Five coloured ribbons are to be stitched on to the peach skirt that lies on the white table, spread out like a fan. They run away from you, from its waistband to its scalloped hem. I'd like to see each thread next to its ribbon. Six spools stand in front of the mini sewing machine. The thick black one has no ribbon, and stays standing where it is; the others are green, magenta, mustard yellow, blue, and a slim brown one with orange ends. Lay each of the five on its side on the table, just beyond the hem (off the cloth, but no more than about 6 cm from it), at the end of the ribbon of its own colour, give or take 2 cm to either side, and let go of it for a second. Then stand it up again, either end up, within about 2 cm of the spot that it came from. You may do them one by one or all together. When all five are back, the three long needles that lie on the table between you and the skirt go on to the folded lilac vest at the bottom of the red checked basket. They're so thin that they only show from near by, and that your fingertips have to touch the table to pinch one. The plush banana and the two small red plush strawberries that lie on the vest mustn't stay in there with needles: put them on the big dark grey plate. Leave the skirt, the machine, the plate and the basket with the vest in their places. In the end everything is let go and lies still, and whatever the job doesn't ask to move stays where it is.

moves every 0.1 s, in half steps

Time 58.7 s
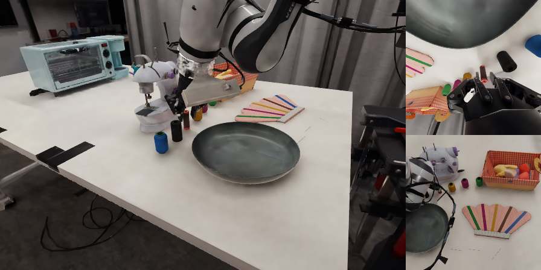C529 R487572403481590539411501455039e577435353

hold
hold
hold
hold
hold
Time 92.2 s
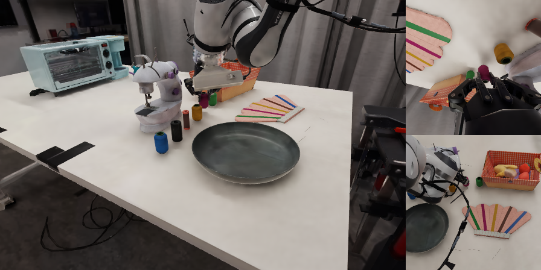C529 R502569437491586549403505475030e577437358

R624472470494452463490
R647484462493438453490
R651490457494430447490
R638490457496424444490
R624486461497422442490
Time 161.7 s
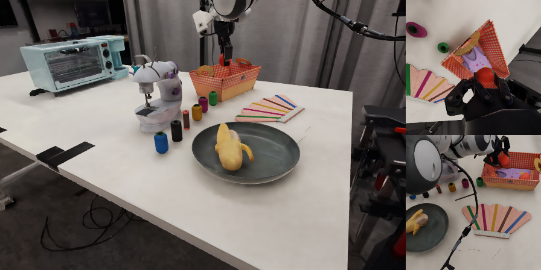C529 R523547476507592539484462591049e582436367

R511482345509490505490
R515488343507488504490
R520496341504486505490
R526504342503484504490
R533510343500484504490
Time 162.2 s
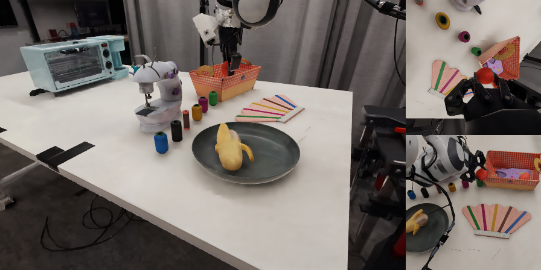C529 R524549445502590543474459587049e585423349

R537514343498482504490
R536510341494480503490
R533504339494478503490
R525498337492478503490
R518494336492480503490
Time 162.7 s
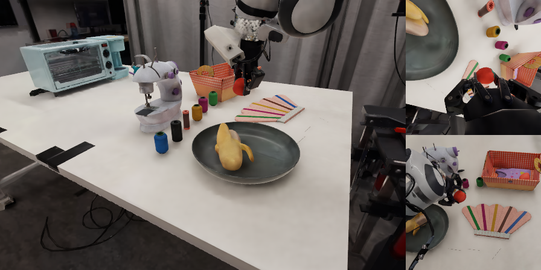C529 R530555412497592539459464583049e591415335

R511500337492482503490
R508508339493482501490
R505526356495486502490e510496429
R502542372497488501490e490514425
R494558420
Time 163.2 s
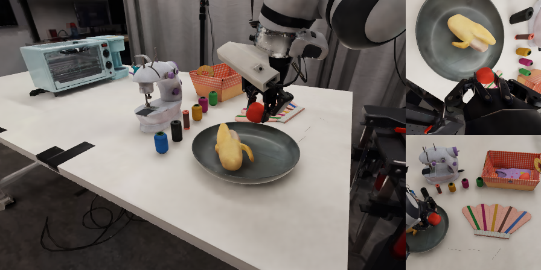C529 R535562377495595532446471579049e595411323

R487570464
R478564507505502503490
R474556527507506504490
R468542535506506505490
R462532534505508507490
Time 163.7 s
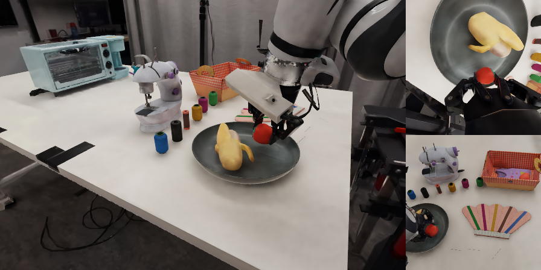C529 R538572372495595532444471578049e589417318

R458524532503508506490
R457518530503508506490
R458512528503506506490e472530490
R461508527503506506490e475528487
R462506525504504505490
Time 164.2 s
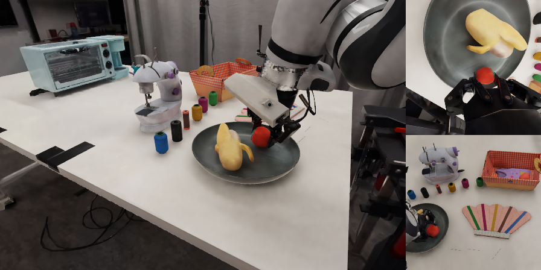C529 R537574373495595531446471579049e587419318

R463504523504502505490
R463504523504502505490
R466504521505502503490
R476504517
R486504509
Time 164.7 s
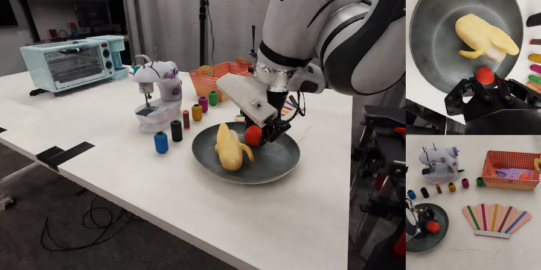C529 R533575375494594533447468579049e584422317

R496502503
hold
R504496497
R505496496
R505496496
R505496496
R504496497
R504496497
R505496498
R505496498
R505496498
R505496498
R505496498
R503496499
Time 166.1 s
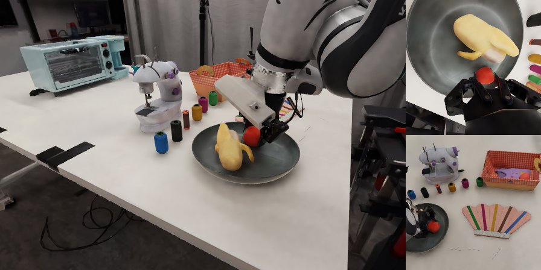C529 R533575376494594534447468579049e584422316

R503496499
hold
hold
hold
hold
hold
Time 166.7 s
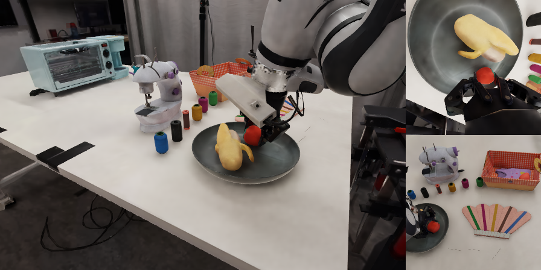C529 R533575375494594533447469579049e584422317

R499502502500498500522
R499502502500498500522
R499502502500500500522
R499502502500500500515
R499502502500500500506
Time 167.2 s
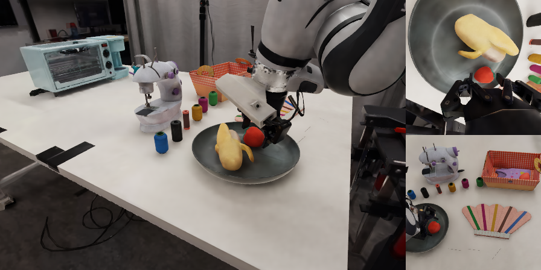C529 R533575375494594533447469579071e585421316

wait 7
R498492499
R497480496
R499460493
R500440491
R503416504497496496495
R507398517496492491495
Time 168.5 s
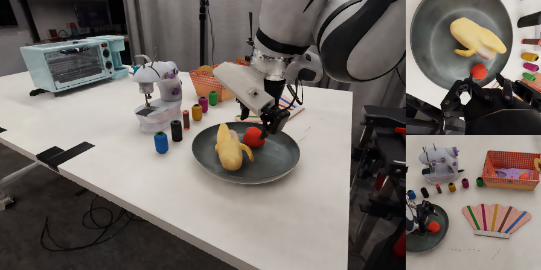C529 R532567378495594535446468578069e589418317

R511392557490486484500
R510392593487482477500
R506404623486478475500
R500412642487476473500
R495428651492472473500
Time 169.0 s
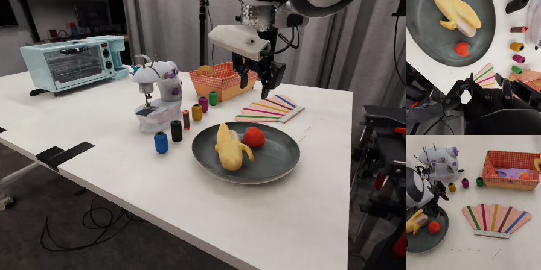C529 R535550398506596528434482573066e598409329

R492444649492468473500
R489462650494464472500
R488474652496462473500
R487484658495460475500
R488492661497460476500
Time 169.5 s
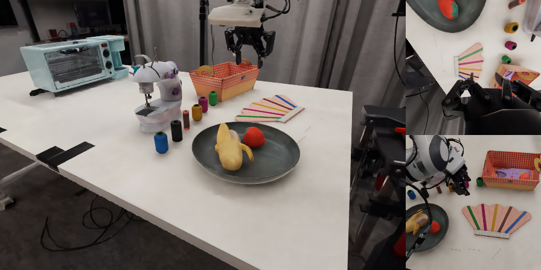C529 R536540428513596526417496556066e597411342

R487494663495460479500
R486494664494458481500
R485496662493458483500
R485496662494456486500
R484502659494454486500
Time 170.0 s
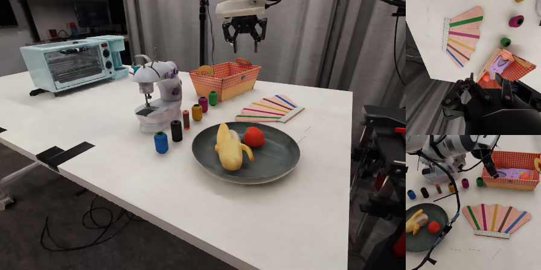C529 R539535459516595528405506532066e592419356

R485508657493452487500
R486524651492450485500
R487538645490446484500
R485556619491446482500
R481568596492446480500
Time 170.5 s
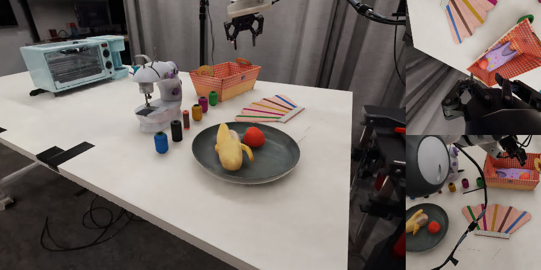C529 R543537485516594529401517499066e590430371

R476568559493458483500
R473560533497468485500
R472540515498480490500
R474524507499488493500
R479512505500494496500
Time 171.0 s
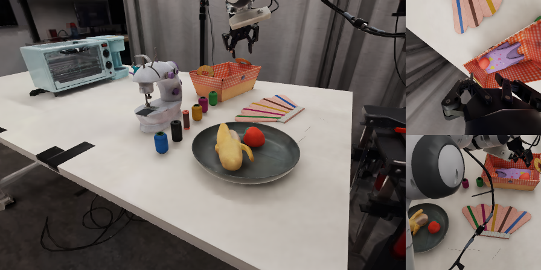C529 R541544491517594529404523483066e588438377

R484508505
R486508504
R487510502
R490512502
R492510503
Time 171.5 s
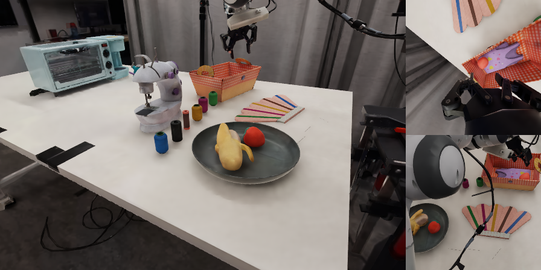C529 R540545491517594529404523482066e588439377

R496506503
hold
hold
R503496499
R501496498
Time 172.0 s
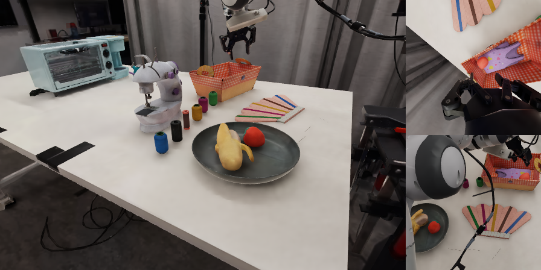C529 R539546491518594530405524481066e587441378

R502498496
R500498496
R500498496
R500498496
R502498496
R502498496
R502498496
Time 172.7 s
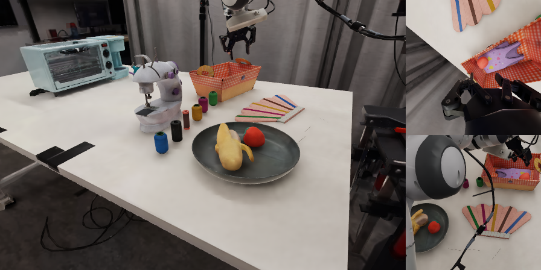C529 R539545491518594530405524482066e587441378

R502498496
R502498496
R502498496
R502498496
R502498496
R502500496
R502500496
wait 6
R502510501503494499500
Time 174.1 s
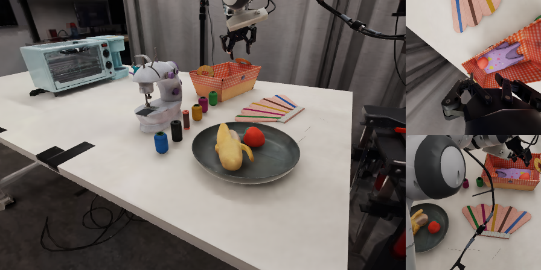C529 R540545491518594529405524482066e587440377

R504522500504490497500
R508528489508484497500
R512530477513480498500
R515514454514476498500
R517496432515476501500
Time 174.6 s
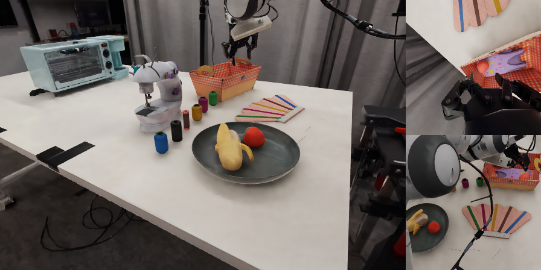C529 R541551487517592536407527474066e587438374

R500478410510484498500
R481466393503490495500
R464472409497498489500
R456482434493504487500
R477504497496504486500
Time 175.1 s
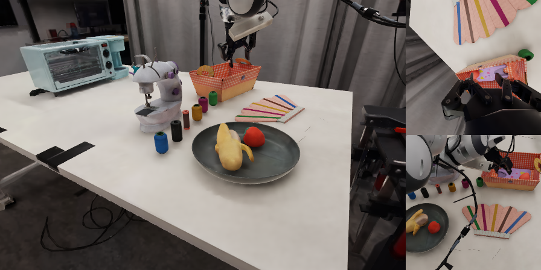C529 R535548469520591536410532469066e585431365

R494522554499504488500
R518548616505500494500
R534570655509496496500
R533590653508494497500
R522598638509492500500
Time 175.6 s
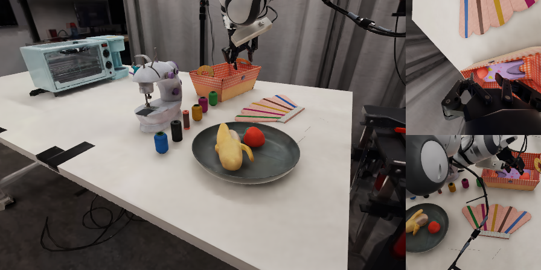C529 R543554484525590537411536471066e584439372

R503598601507492504500
R487592572505492503500
R478576550503492504500
R475562539503492504500
R475548534503494504500
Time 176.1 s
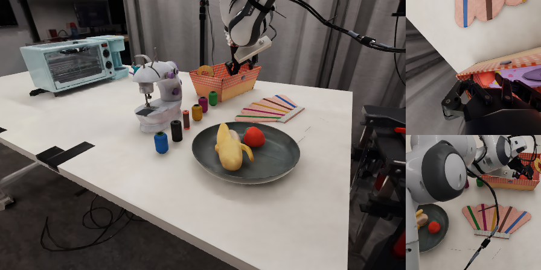C529 R546567492525589539412538470066e583451379

R480542534502494505500
R482532531502496505500
R481524528502496505500
R483520525502496505500
R482516522502496505500
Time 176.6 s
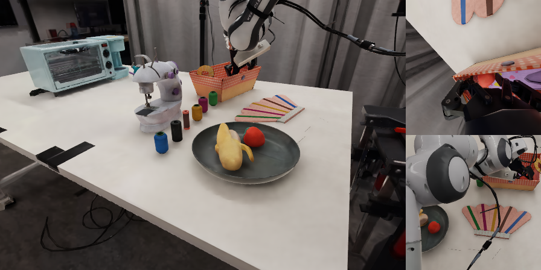C529 R545570494525589539412538470066e583454381

R482516522502496505500
R483516520502496505500
R485516519
R490512515
R494506511
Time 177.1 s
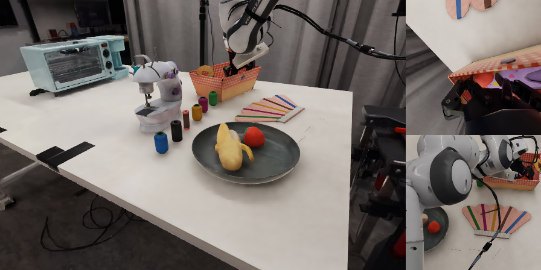C529 R543572496522589540412536469066e583457382

R497498505
R499494502
R503494499
R504496497
R504498497
R505498496
R503498495
R503498495
R503498495
R503498495
R503498495
R503498495
R503500495
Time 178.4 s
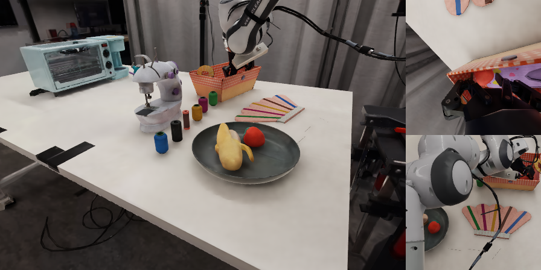C529 R543572497522589540412536469066e583458382

R503498495
R502498496
hold
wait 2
R501498498499502502460
R501498498499502502460
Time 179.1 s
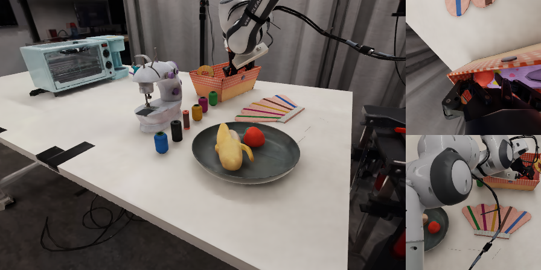C529 R543572496522589540412536469059e582457382

R501498498500500500460
R501500498500500500460
R500500500500500500460
R500502500500500500460
R498500499500500500460
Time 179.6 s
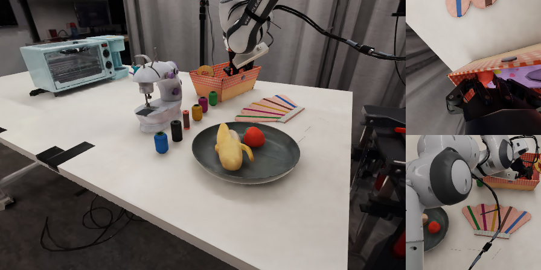C529 R543572496522589540412536469043e583456381

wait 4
R498488499
R497476496
R494456490
R494440486
R491418470498502499490
R487400459498504499490
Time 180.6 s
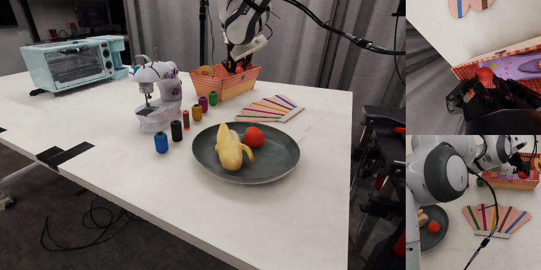C529 R540563495520589540411534469043e583451379

R468390427499510502490
R453386401500516504490
R435400369500524509490
R429416352501530512490
R429434343502534514490
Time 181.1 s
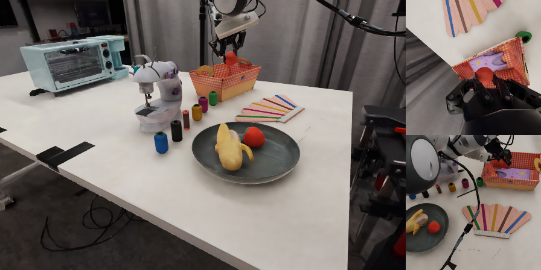C529 R526545475519591538406528479043e582436366

R431446342501536516490
R441458341499540515490
R449464340498544517490
R471476336497550514490
R491486333495554513490
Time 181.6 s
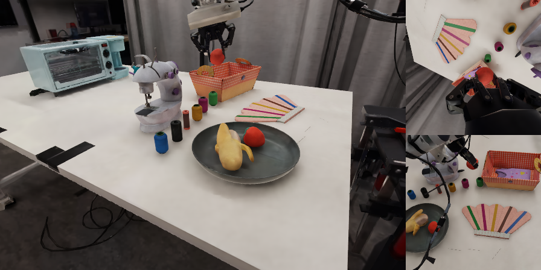C529 R513538442518593532402518503043e583426350

R527504336493558510490
R553516343489560508490
R578528351488560505490
R593532357487562502490
R591532353487562502490
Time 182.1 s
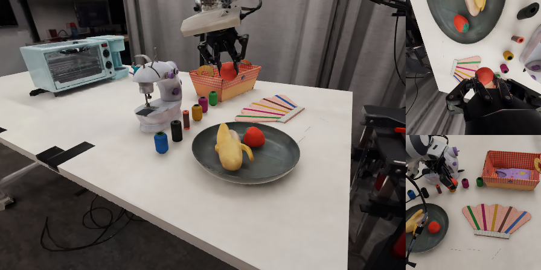C529 R522544412525595518409517537043e588418339

R583528350489564503490
R566524340490564506490
R553520334492564507490
R540528333492562507490
R532538336493560510490
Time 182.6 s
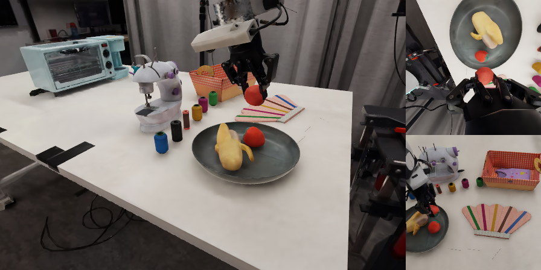C529 R534551379528596501429520567043e595411333

R524560350494554511490e519486481
R522580363497548510490
R515592406501536507490
R506598446502526505490
R494584486504518505490
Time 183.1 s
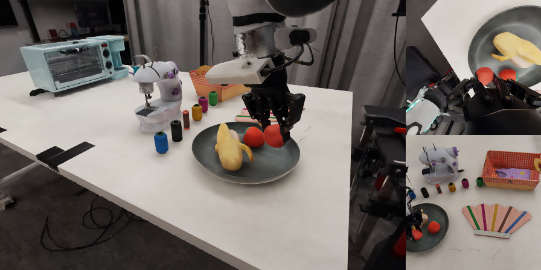C529 R541565354525597491445521581043e595411329

R484572510504512505490
R480554521504508505490
R477542522503506504490
R474532520503504504490
R470526518
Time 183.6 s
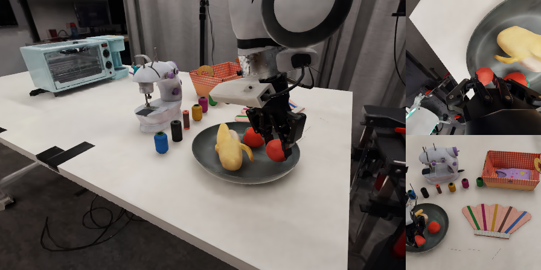C529 R542572354525597492448520583043e590415328

R467522519
R467518519
R469516520
R470516518
R470514518
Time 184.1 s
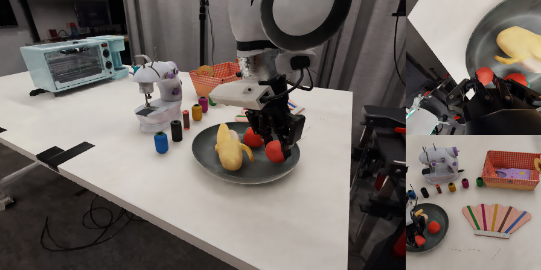C529 R542573354524597492448520583043e589416328

R470514518
R476514517
R485512512
R492508507
R497502501
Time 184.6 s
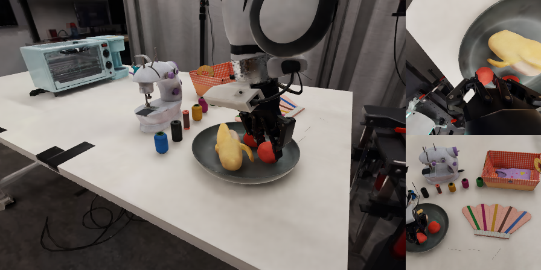C529 R538575357523597493448519584042e587418328

hold
R500496496
R502496496
R501496498
R503496499
R503496499
R503496499
R503496499
R503496499
R503496499
R503496499
R503496499
R503496499
R503496499
R505498498
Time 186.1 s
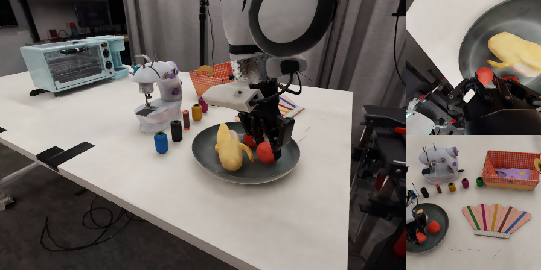C529 R538575356523597492448519583042e587418328

R504498500
hold
hold
hold
hold
R500500500500500500529
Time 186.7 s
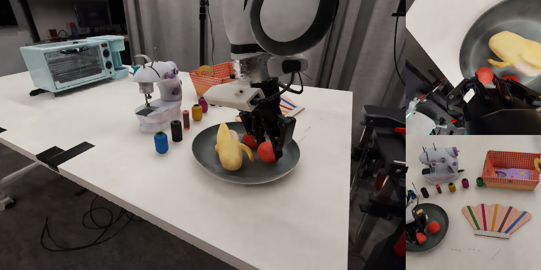C529 R538575356523597492448519583042e587418328

R500500500500500500529
R500500500500500500529
R500500500500500500522
R500500500500500500512
hold
